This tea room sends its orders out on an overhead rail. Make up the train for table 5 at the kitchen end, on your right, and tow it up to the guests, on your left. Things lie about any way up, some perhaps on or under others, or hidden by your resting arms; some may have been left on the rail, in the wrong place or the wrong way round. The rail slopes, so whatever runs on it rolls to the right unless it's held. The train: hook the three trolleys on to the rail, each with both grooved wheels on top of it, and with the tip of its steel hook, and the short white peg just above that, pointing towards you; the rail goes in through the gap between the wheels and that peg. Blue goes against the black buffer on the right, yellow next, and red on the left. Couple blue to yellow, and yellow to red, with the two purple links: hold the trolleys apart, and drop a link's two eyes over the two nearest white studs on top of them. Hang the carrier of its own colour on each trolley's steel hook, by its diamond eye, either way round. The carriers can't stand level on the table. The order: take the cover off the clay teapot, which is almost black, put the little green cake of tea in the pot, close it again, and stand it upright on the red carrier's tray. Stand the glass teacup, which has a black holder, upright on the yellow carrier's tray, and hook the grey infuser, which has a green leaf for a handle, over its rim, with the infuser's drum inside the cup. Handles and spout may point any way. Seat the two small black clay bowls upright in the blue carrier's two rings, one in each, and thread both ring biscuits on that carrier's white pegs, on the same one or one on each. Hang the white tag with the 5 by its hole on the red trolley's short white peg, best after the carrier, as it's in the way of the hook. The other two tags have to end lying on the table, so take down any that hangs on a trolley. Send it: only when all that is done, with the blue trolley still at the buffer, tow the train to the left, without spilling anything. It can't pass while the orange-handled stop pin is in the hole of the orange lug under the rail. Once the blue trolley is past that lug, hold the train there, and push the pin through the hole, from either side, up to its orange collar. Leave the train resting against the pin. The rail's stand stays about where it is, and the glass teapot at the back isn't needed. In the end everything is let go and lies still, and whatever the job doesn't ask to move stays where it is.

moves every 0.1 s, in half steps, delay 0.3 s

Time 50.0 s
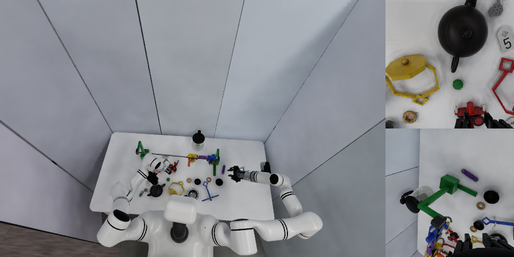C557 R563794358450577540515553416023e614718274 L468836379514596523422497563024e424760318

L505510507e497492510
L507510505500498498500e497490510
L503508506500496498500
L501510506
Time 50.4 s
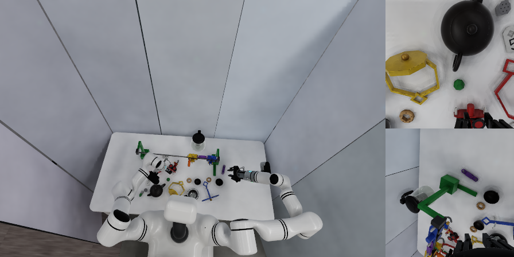C557 R563794358450577540515553416023e614718274 L469839380515597522420499560024e425760319

L503506504
L504502503
L504498503
L504498501
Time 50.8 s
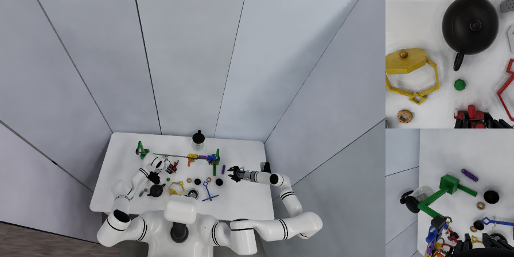C557 R563794358450577540515553416023e614718274 L469841381515596522419499559024e425759320

L504498501
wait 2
L505512505
L507526507
L503520504
L502518502
L501520504
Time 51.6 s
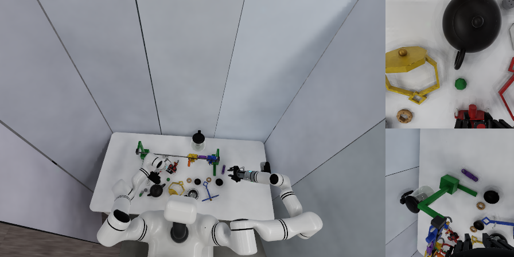C557 R563794358450577540515553416023e614718274 L470843381515596522419499559024e426759320

L503520504
L503516504
L504514503e503492510
L502508500e497490510
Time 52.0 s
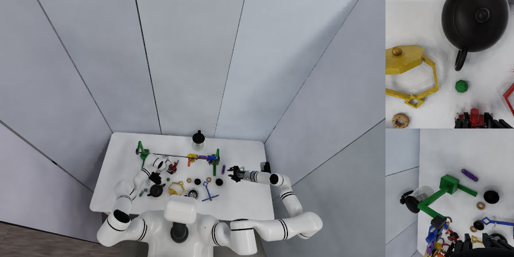C557 R563794358450577540515553416023e614718274 L471847382515596522419499559024e428759321

L497506506
L497510506
L500512502
L502510500
